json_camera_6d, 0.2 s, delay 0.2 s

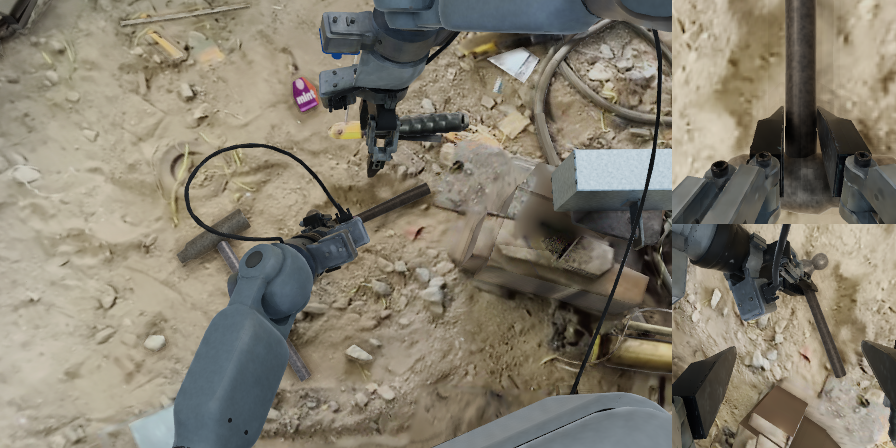R 42 -100 1112, -14 53 84, -10 -85 52, 79. L 10 5 1338, 30 -24 92, 41 91 10, 19. Camera 1332, 0 -22 -98
{"right": {"position": [0.042, -0.100, 1.112], "rotation": [-0.986, 0.013, -0.169, -0.099, -0.851, 0.516], "gripper": 0.079}, "left": {"position": [0.010, 0.005, 1.338], "rotation": [0.863, -0.347, -0.367, 0.407, 0.908, 0.101], "gripper": 0.019}}

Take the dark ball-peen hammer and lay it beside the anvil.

{"right": {"position": [0.042, -0.100, 1.112], "rotation": [-0.985, 0.014, -0.170, -0.101, -0.850, 0.517], "gripper": 0.080}, "left": {"position": [0.014, 0.008, 1.343], "rotation": [0.864, -0.343, -0.369, 0.402, 0.911, 0.096], "gripper": 0.000}}
